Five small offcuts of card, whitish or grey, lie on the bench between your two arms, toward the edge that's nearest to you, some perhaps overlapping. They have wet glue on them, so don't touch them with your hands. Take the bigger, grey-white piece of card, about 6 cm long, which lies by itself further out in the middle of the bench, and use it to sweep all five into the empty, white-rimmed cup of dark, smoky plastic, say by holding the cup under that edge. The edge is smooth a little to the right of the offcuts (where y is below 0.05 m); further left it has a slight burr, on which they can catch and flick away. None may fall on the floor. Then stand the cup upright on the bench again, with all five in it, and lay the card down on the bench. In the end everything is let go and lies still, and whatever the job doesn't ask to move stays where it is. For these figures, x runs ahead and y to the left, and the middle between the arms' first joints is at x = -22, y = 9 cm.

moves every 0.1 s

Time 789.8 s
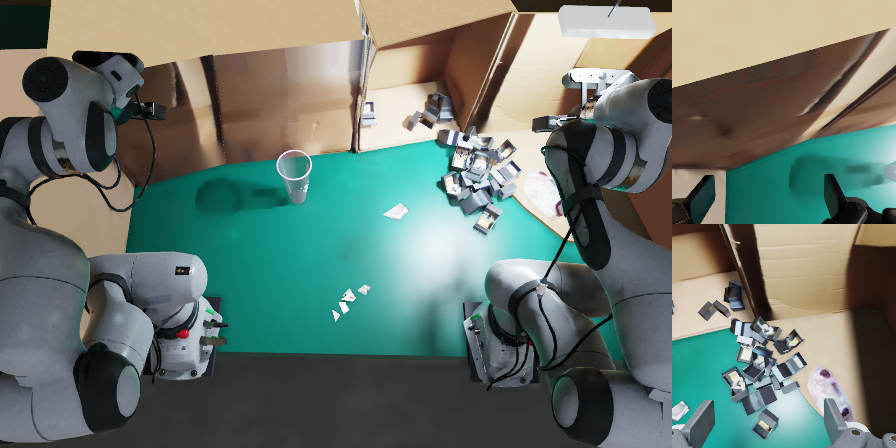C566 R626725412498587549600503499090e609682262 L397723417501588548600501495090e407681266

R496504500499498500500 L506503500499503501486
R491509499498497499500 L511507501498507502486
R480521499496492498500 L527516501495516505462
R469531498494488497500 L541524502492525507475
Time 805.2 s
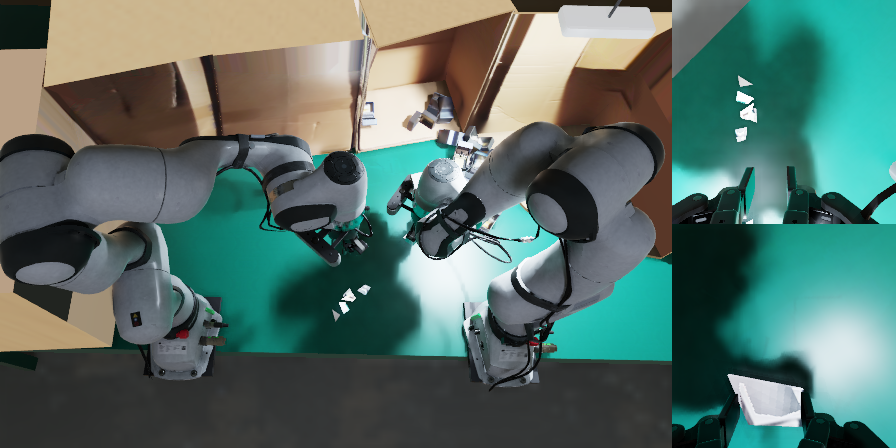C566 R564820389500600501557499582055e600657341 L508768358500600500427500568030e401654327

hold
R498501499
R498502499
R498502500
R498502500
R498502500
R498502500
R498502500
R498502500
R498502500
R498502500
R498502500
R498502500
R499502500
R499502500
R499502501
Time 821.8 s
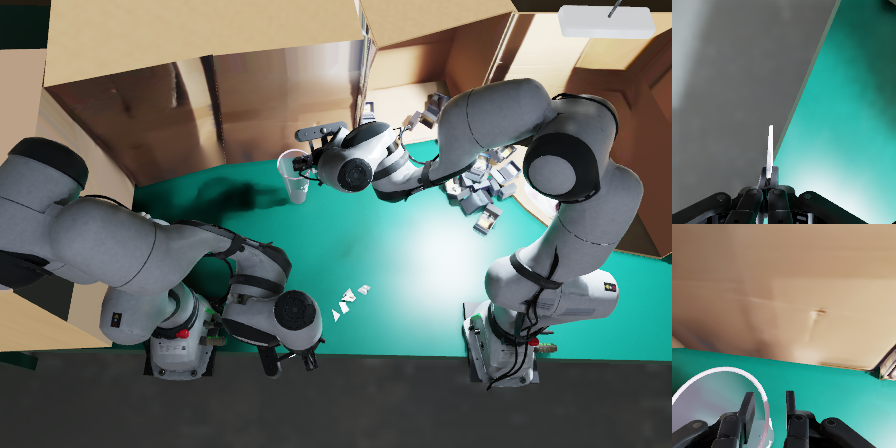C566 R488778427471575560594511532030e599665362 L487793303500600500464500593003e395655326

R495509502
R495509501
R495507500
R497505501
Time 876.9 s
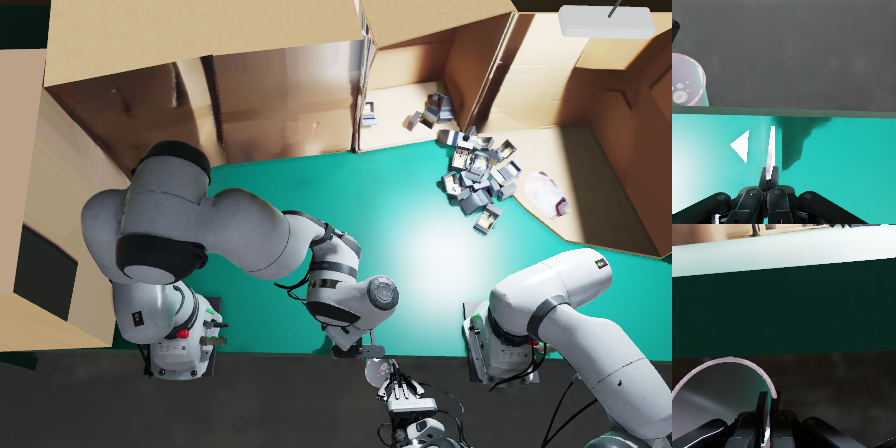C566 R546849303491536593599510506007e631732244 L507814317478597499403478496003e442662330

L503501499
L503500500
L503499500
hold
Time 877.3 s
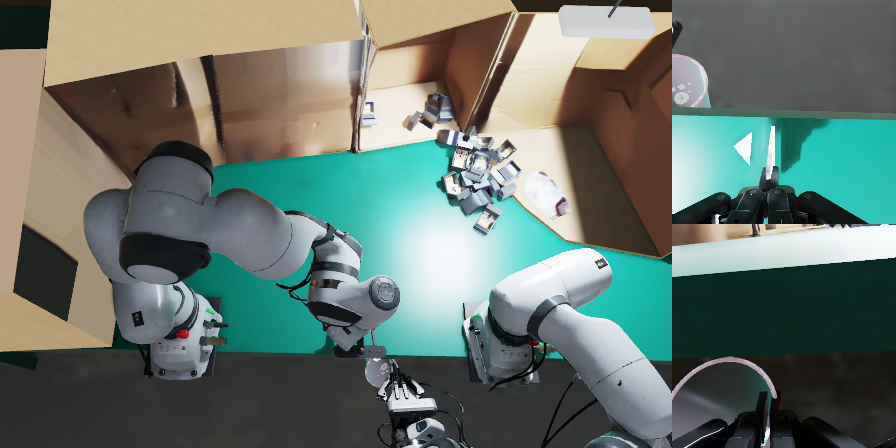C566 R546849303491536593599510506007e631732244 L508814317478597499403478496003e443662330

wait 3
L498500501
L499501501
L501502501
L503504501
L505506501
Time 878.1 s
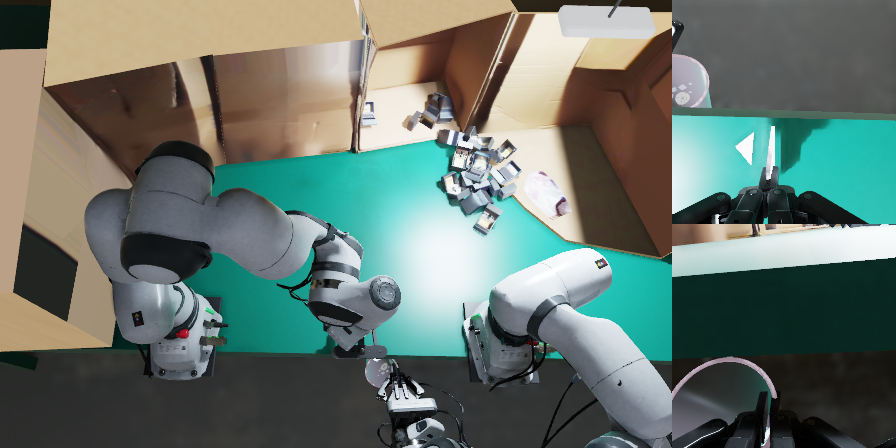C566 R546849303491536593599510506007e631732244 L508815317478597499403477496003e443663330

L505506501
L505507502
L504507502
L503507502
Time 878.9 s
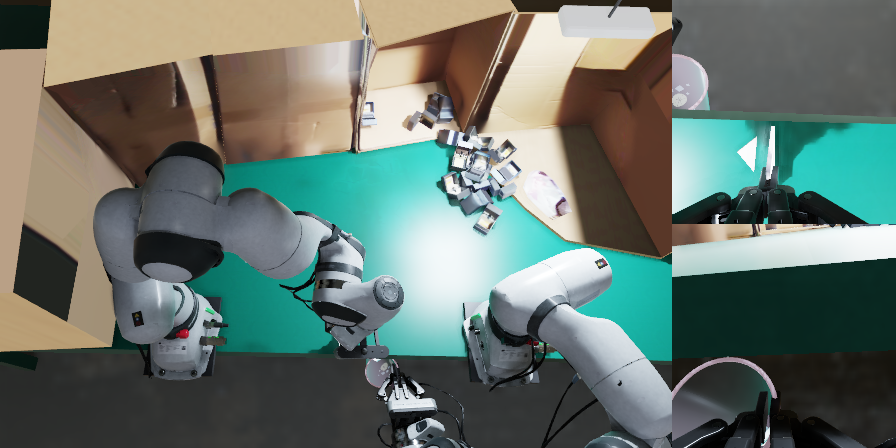C566 R546849303491536593599510506007e631732244 L509818317476597497403476495003e447664331

L504508503
L500500500500500500498
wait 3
L501501500
L503502500501500499498
L505502500
L508503500502500498498
L510502500
L512503500
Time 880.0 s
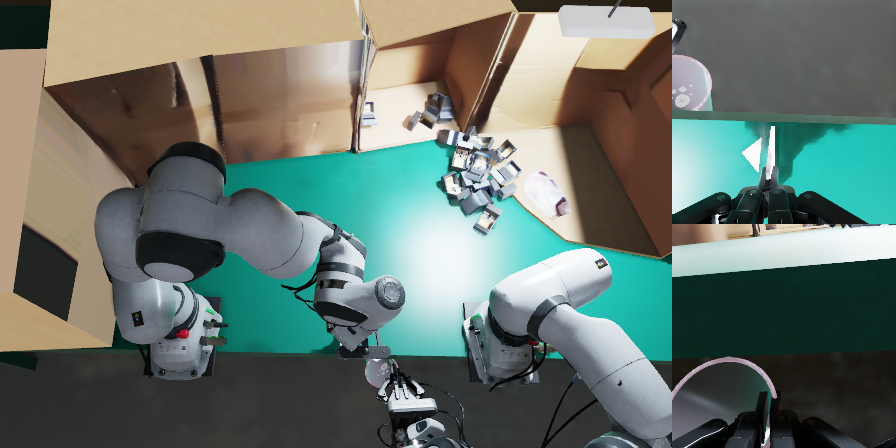C566 R546849303491536593599510506007e631732244 L510818317476597497403476495003e447665331

L513503501
L513503501
L513503502
L512503503
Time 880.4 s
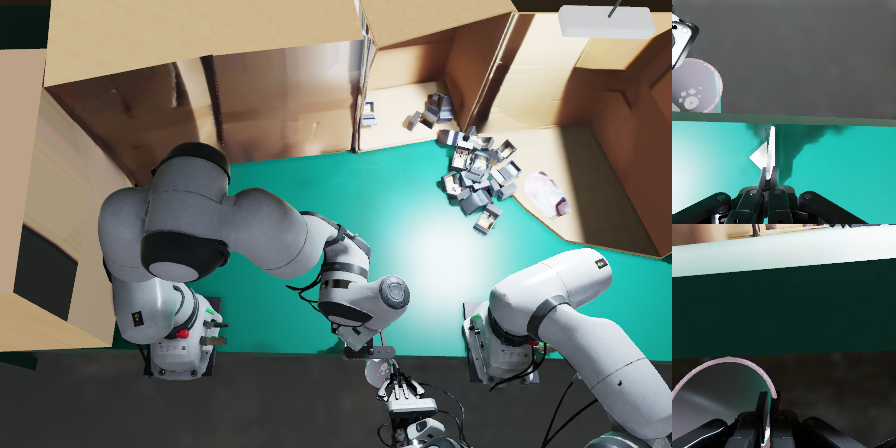C566 R546849303491536593599510506007e631732244 L513818316477597496403477495003e449665332

L512503503
L512503504
L512503504
L512504505503500500498
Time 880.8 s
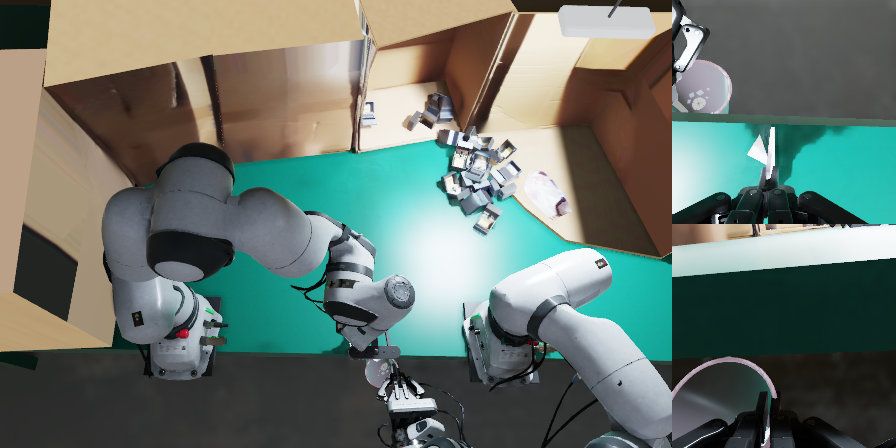C566 R546849303491536593599510506007e631732244 L516818316478597496403478495003e450666332

L512504505503500500498
L512504505503501500498
L513506504503505500498
L513506504503509500498
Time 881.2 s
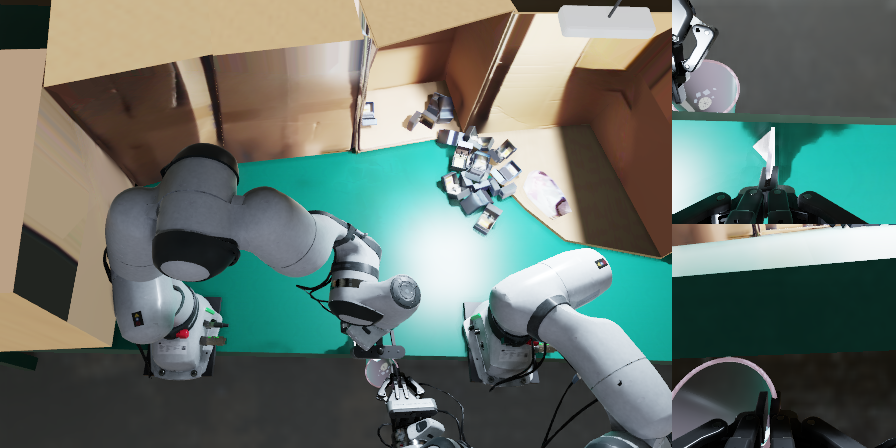C566 R546849303491536593599510506007e631732244 L519818317477597497403477497003e452668332

L514508503503514500498
L514508502503519500498
L514506501502521499498
L514505500502523499498
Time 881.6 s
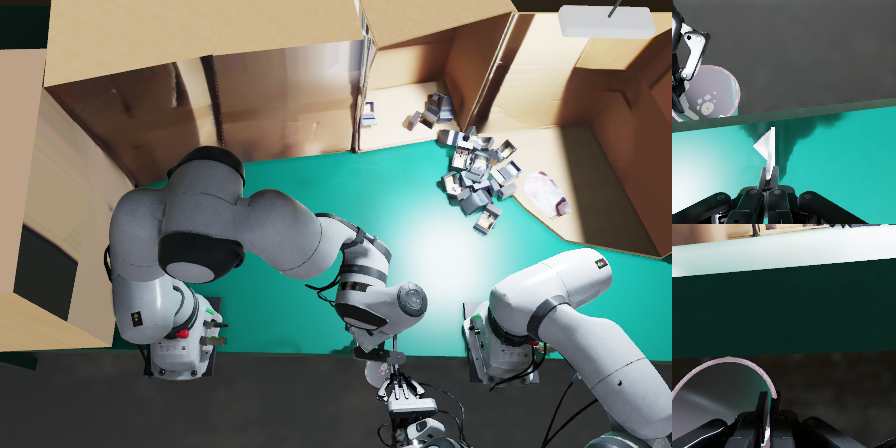C566 R546849303491536593599510506007e631732244 L522818317477597501403477512003e454669332

L514503499502523499498
L514504498502523500498
L514504497501523500498
L513504496501523500498
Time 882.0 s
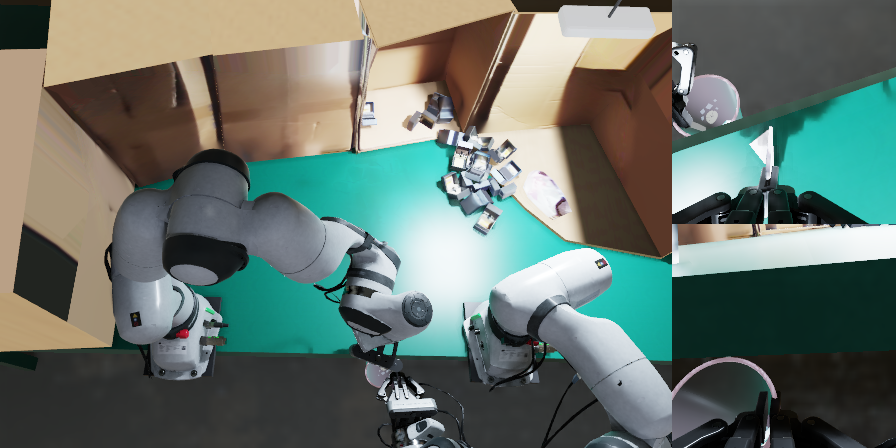C566 R546849303491536593599510506007e631732244 L525818316479597506408478533003e455670331

L510506497501517500498
L509506496502517500498
L509505495502517500498
L508504496502514499498
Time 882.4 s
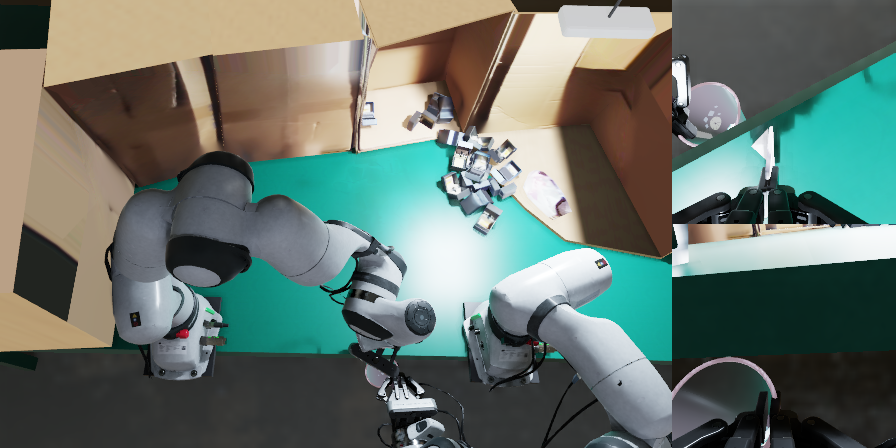C566 R546849303491536593599510506007e631732244 L527818315480597510414478547003e457671331

L507502495501512499498
L507502496501511500498
L506502497501509500498
L505502498501507499498
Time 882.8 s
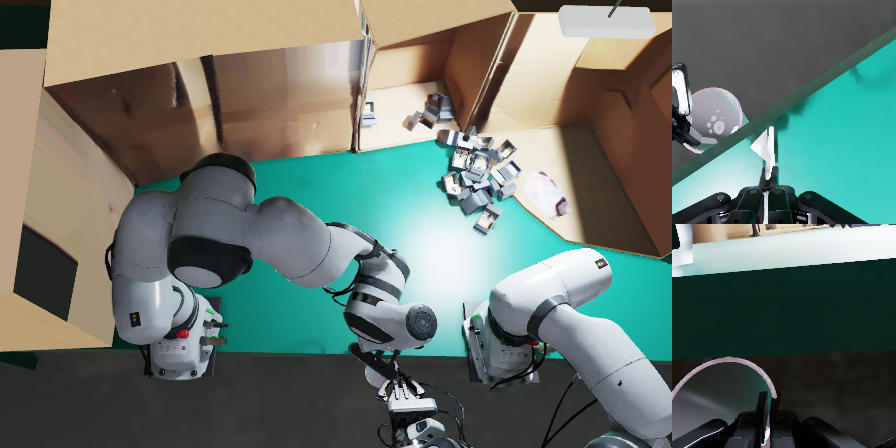C566 R546849303491536593599510506007e631732244 L528818314480597511419478554003e457671331

L504504499502505499498
L503504499502504499498
L500500500500500500498
hold
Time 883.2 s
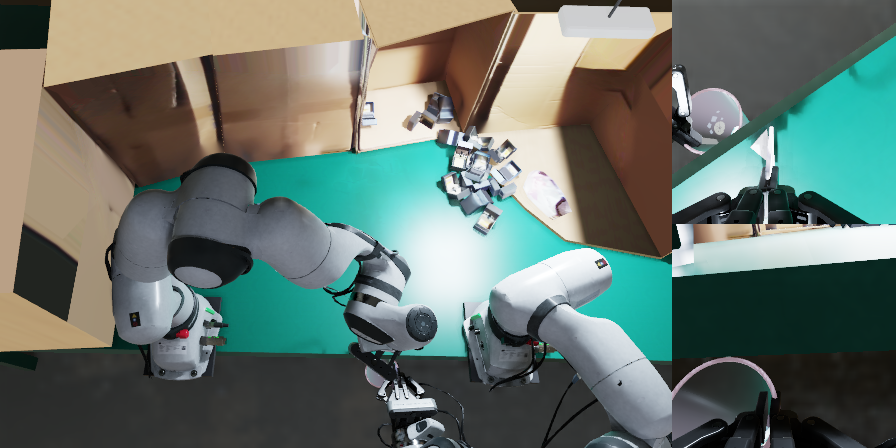C566 R546849303491536593599510506007e631732244 L528818314481597511419478555003e457671331

hold
hold
hold
hold
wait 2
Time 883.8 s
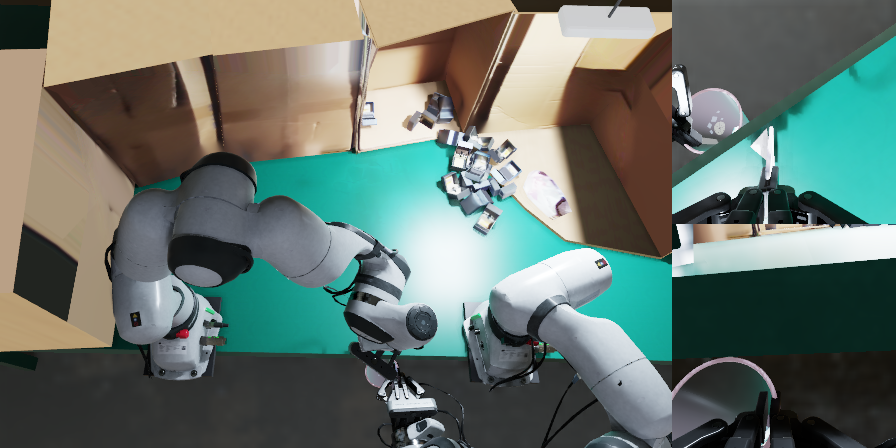C566 R546849303491536593599510506007e631732244 L529818314481598511419478554003e457671331

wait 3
R499500500
R497500500
R492500500
R488500501
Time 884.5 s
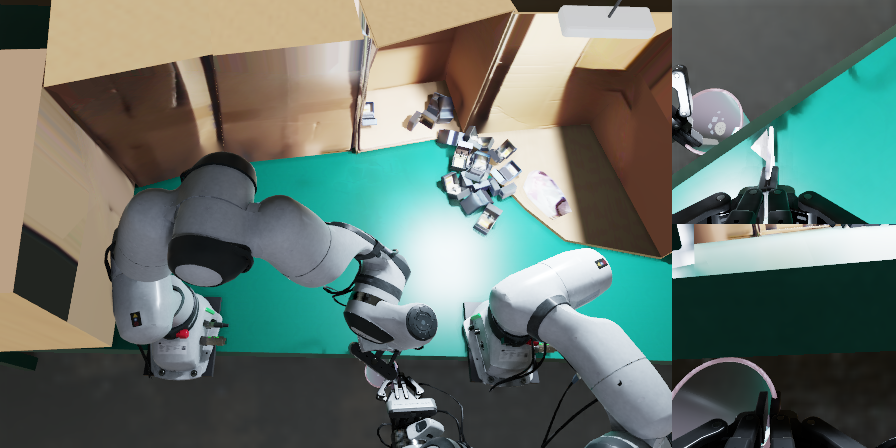C566 R546848303491537593599510506007e631732244 L528818314480598511419478555003e457671331

R484501501
R481502502
R482504502 L501501500501502500498
R483506502 L502502499502503499498
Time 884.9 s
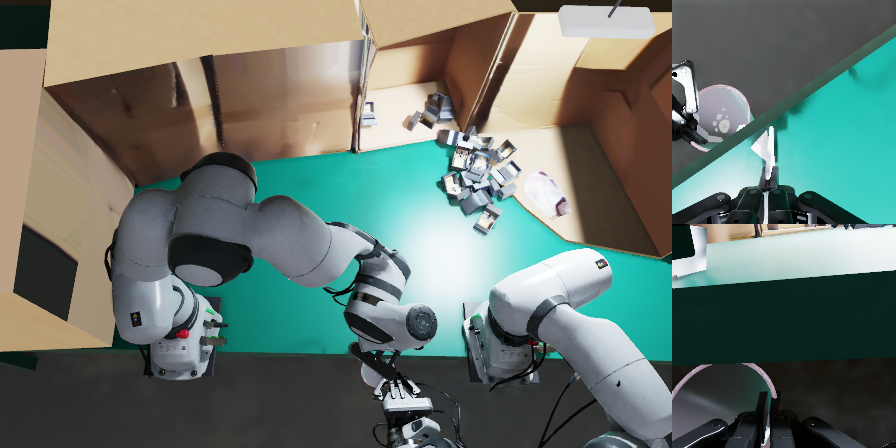C566 R543847303492537593599510505007e630732244 L528818314480597511419478555003e457671331

R486507500 L504503497502507499498
R488508499 L506504495502509499498
R489507499 L508504493502512499498
R490507499 L509504492501514500498
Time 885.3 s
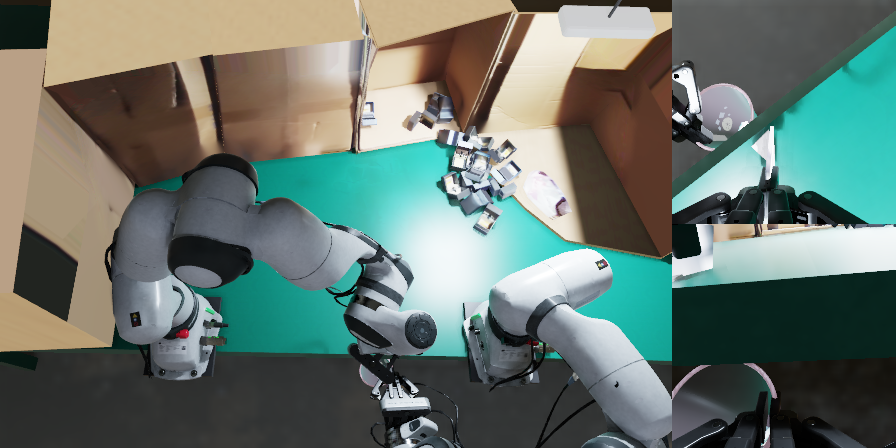C566 R542847303492537592599510505007e628733243 L529818313482597515423477560003e458672331

R490507500 L509504491500515500498
R491506500 L509504491499516500498
R493505501 L508504492499515500498
R496503501 L507504492499514500498
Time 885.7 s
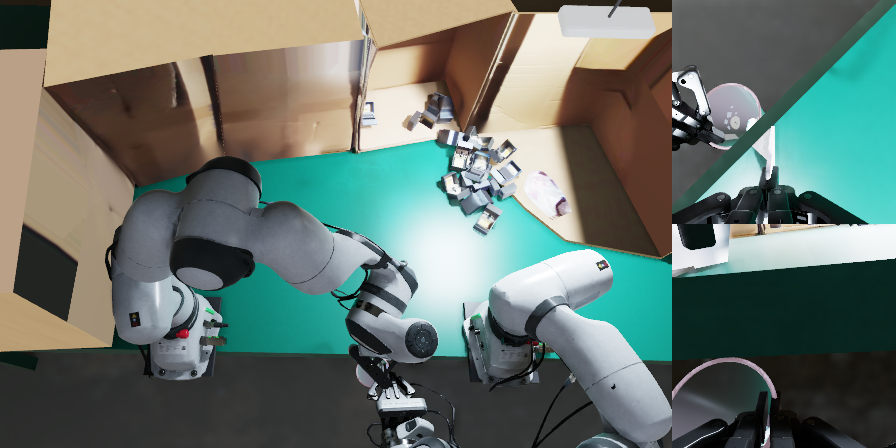C566 R540848303492537593599510505007e627735243 L531818311484597517431477569003e459672330

L507504493499512500498
L507504493499511500498
R503499499 L507504493499511500498
R503499499 L507504492499511500498
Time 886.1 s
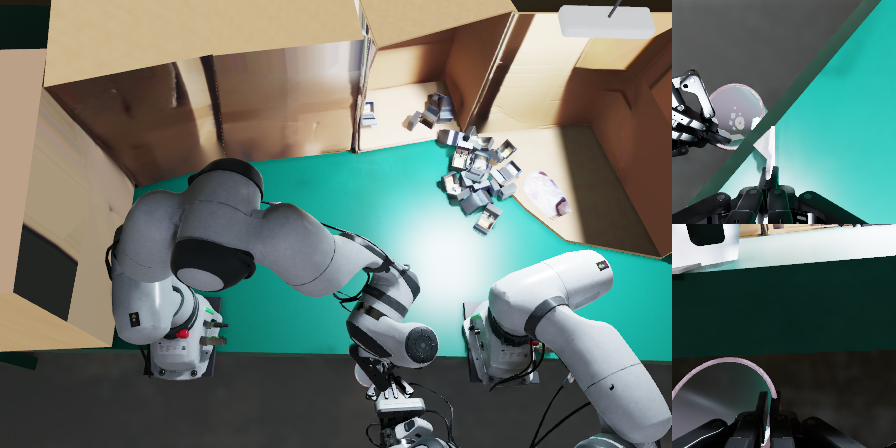C566 R539849303491536593599509506007e627735243 L532818310485597519437476574003e459673330

R503499499 L507504492499510500498
R503499499 L507504492499509500498
R502499499 L507504492499507500498
R502498499 L507504492499506500498
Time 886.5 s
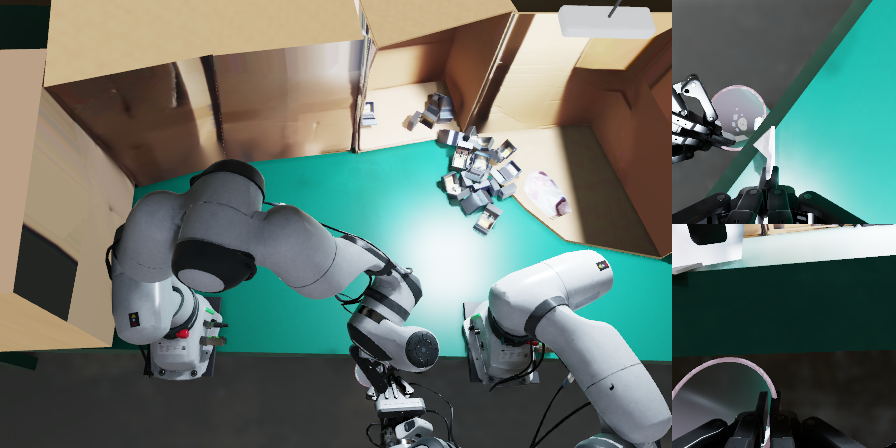C566 R539849303491536593599509506007e627735243 L533818309486597519442476578003e460673330

R502498499 L506504492499505500498
R502498499 L506504492499504500498
R502498499 L506504492499504500498
R502498499 L505504494499504500498
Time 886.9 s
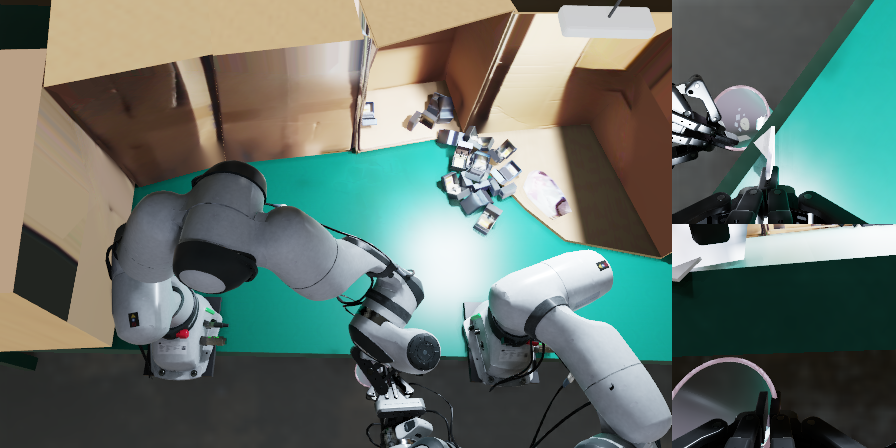C566 R539849303491536593599509506007e627735243 L534818308486597520442476578003e460673329

R502498499 L504500495499503500498
R502498499 L503496496499503500498
R502498500 L499485501499503500498
R502498501 L495474507499503500498
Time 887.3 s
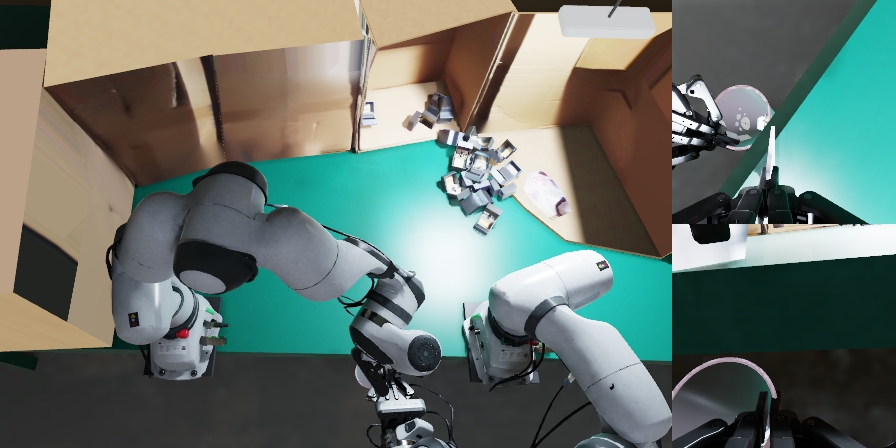C566 R540849302491537593599509506007e627735243 L534818307486597519443476579003e460673329

R501498502 L487464517
R501499502 L480455526
L476456527
L473461525
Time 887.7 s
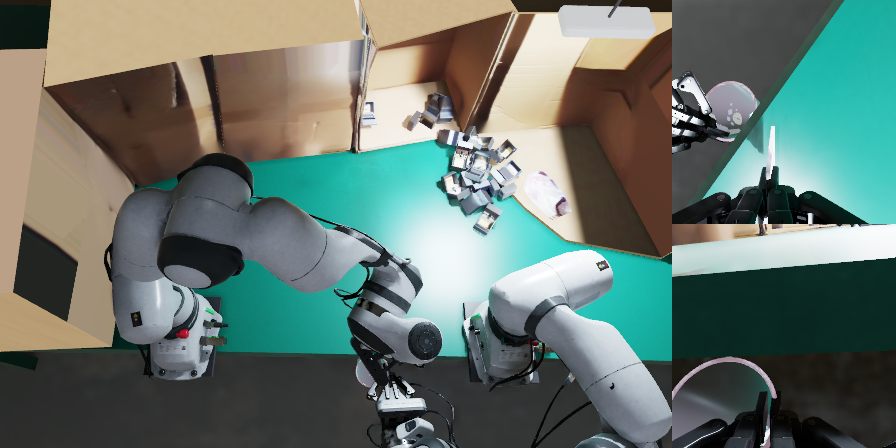C566 R540849303491537593599510506007e627734243 L533810313487597520444476579003e455669330

L476472516
L480481508
L484488502
L487491500
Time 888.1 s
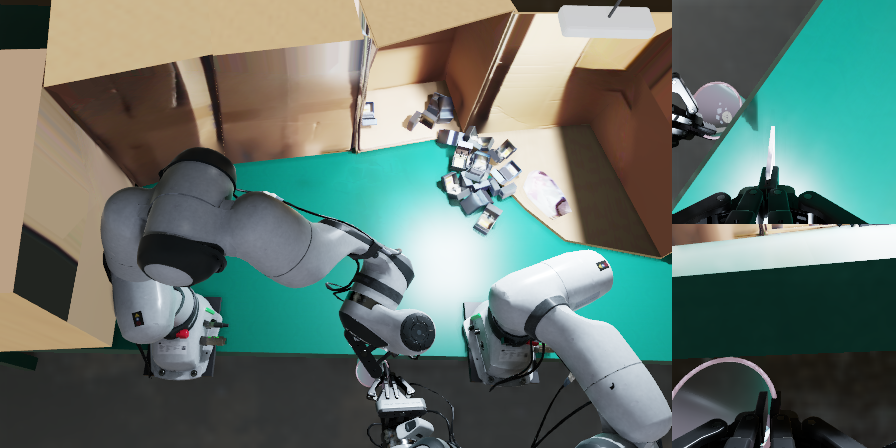C566 R540849303491536593599510506007e627734243 L530806316487597521444476579003e449666330

L489492500
L490492501
L492491502
L495492502
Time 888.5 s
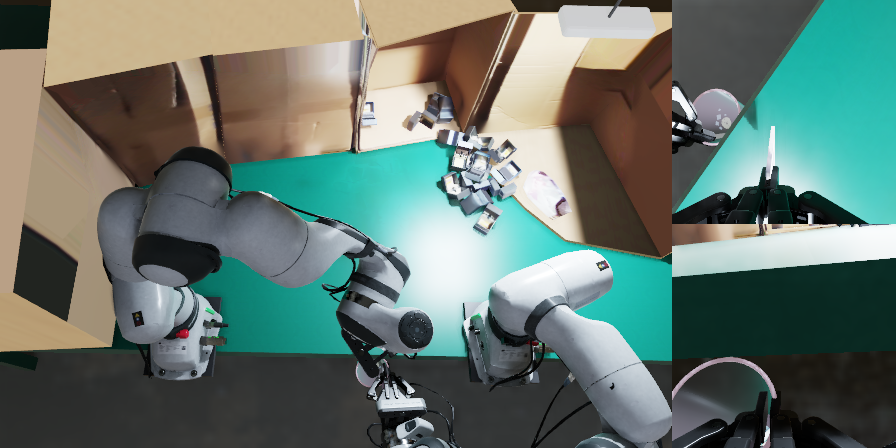C566 R540849303491536593599510506007e627734243 L528805316486597519445476580003e448665329

L497495502
hold
L501501499
L503503498
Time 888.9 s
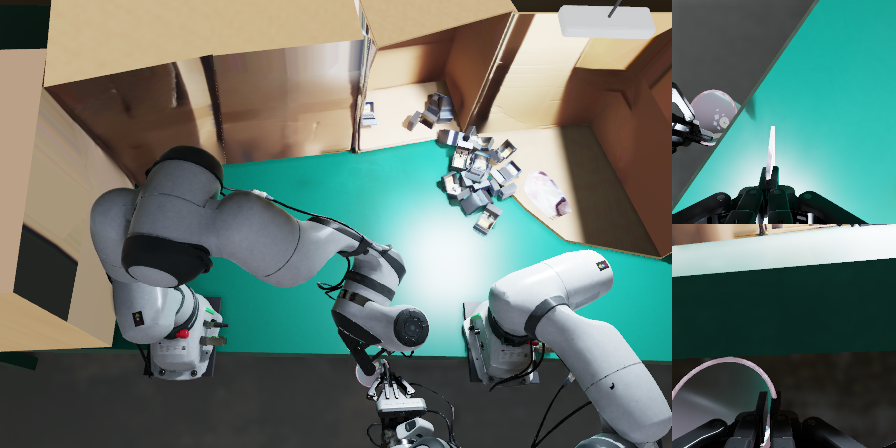C566 R540849303491537593599510506007e627734243 L527803316487597519445476580003e445663329

L503504498
L503503499
L502503499
L502503499
L502503499
L502503499
L502503499
L502503499
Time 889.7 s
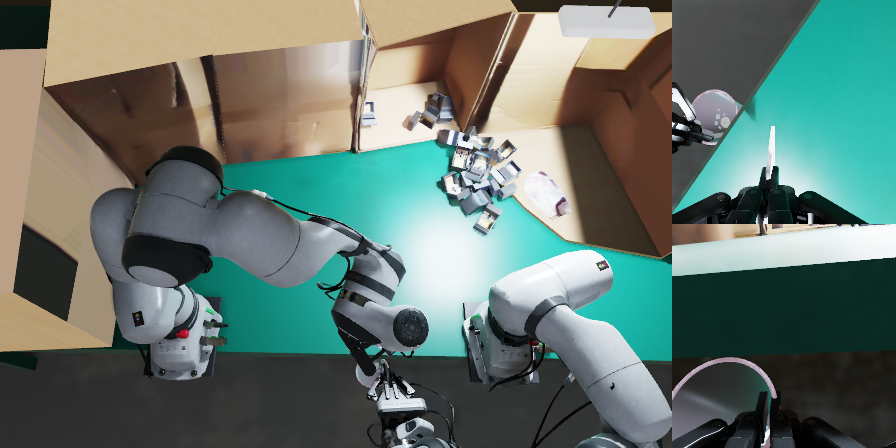C566 R540849303491537593599510506007e627734243 L527803316487597519445477580003e445663329

L502503499
L502502500
L503501500
L503499500
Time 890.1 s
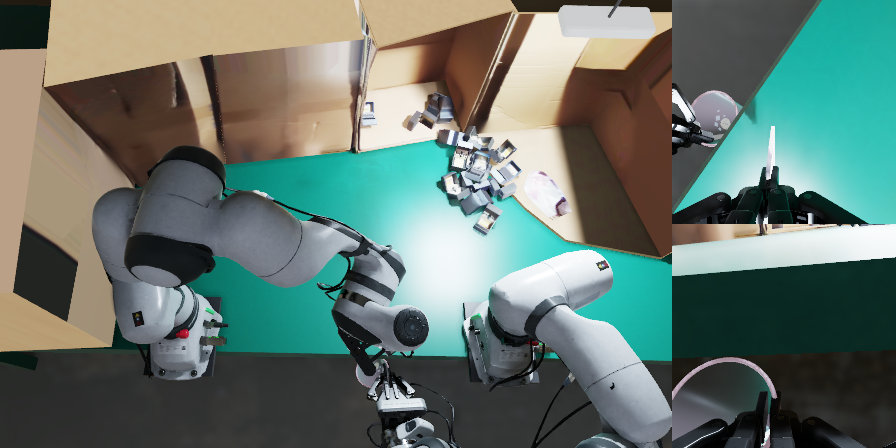C566 R540849303491537593599510506007e627734243 L527804316487597519445477580003e446664329

L503499500
hold
hold
hold
